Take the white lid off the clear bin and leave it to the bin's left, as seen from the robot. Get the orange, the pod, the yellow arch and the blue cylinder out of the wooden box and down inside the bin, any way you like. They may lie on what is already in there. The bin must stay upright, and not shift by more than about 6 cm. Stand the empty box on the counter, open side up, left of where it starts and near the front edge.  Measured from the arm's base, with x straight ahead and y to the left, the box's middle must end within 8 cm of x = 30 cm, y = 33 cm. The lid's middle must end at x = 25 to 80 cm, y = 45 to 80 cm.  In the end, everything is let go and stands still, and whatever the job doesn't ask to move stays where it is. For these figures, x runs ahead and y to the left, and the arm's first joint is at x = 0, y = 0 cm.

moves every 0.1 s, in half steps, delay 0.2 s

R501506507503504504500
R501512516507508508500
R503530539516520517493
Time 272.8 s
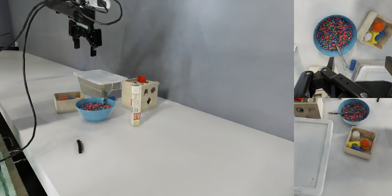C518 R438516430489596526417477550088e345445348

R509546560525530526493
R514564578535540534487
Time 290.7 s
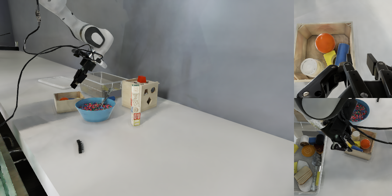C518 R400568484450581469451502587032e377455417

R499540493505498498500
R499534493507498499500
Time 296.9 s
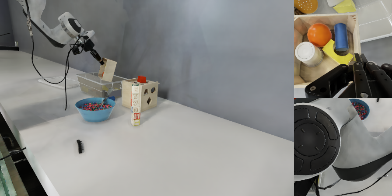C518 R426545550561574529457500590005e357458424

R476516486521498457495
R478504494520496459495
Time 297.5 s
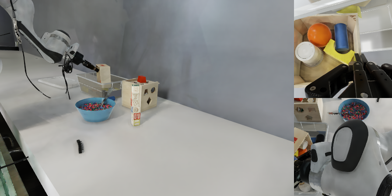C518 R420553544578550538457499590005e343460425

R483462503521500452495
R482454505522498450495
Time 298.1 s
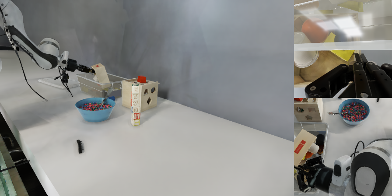C518 R416554541588524541458499591005e329467426

R493450514510496474495
R493452514508496479495
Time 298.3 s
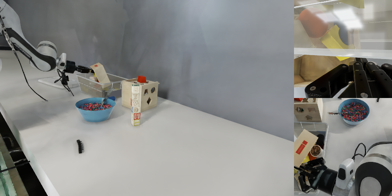C518 R415553541589518541458499591005e326470427

R494454517506494483495
R492456516505494485495
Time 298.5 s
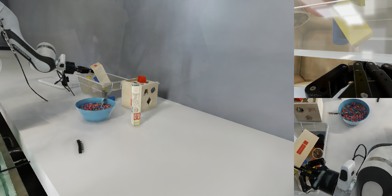C518 R416553541590516541458499591005e325471427

R492456516505494485495
R490458517504494487495
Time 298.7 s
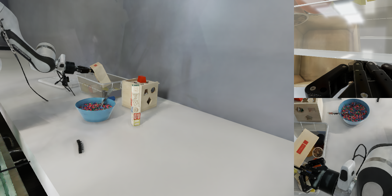C518 R416552541590515541458499591005e324471427

R490466515503496488495
R492478512503496493495
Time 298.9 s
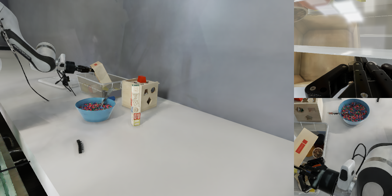C518 R416550542590512542457500590005e324471427

R497490507
R502496505
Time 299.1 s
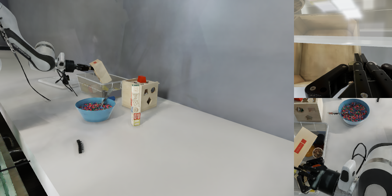C518 R414548542590510543456500590005e323471426

R503500504
hold
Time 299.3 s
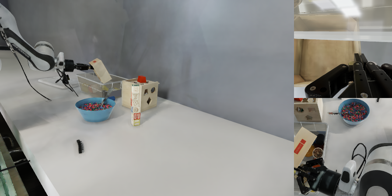C518 R414547543589509544456500590005e323471426

hold
hold
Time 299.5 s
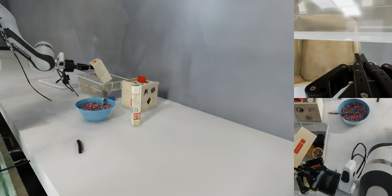C518 R414547543589508544456500590005e322471426

hold
hold
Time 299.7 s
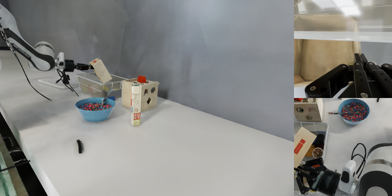C518 R414547543589508544456500590005e322471426

hold
R506496501497502507495
R508488502494502513495
R517468506486502529495
R521450508476500546495
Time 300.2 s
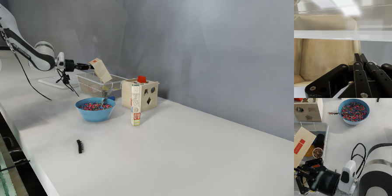C518 R415546543589508544456499590005e323471426

R522432504468500562495
R520420501465498574495
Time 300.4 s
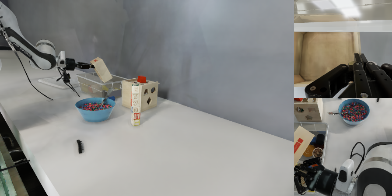C518 R416544545589515543456501590005e327468425

R505422494464496580495
R486428491465492583495
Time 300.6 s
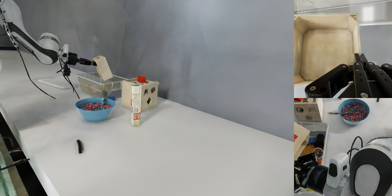C518 R420539545587531539459502591005e335461422

R463440484466490581495
R445448480467488577495
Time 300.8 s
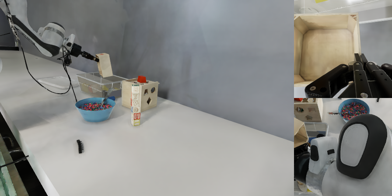C518 R422533545579551534460501592005e345455418

R418466463465488574495
R396482452465486574495
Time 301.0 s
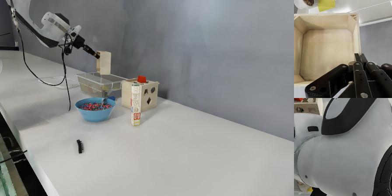C518 R421529543567568530459500591005e352451414

R376496440465486572495
R366502433465486572495
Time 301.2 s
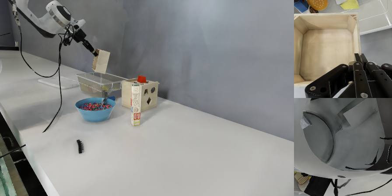C518 R416527540553581524458501591005e356449411

R359516428467488569495
R356526426468488567495
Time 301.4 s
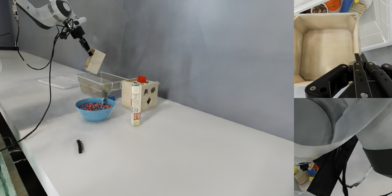C518 R408528535537591516456502590005e357448409

R354546425472490562495
R349560426474492559495
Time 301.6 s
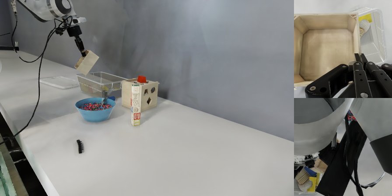C518 R400529531526596510455502589005e358448408

R348572423475492557495
R347582418476492555495
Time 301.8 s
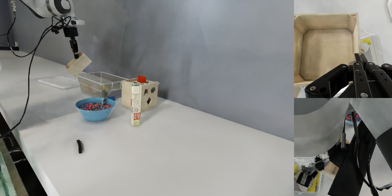C518 R388534524508600501453503588005e358448407

R348586414476494555495
R350586415476494555495
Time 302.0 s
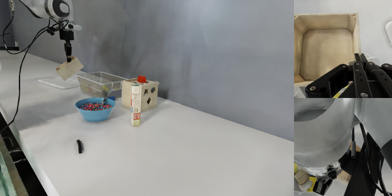C518 R378541519496600494452503588005e358448408

R365588422476496555495
R376590430479498554495
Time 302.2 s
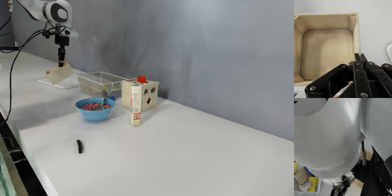C518 R370546514487598488451504587005e358448408

R408594447480498550495
R431598463480500546495
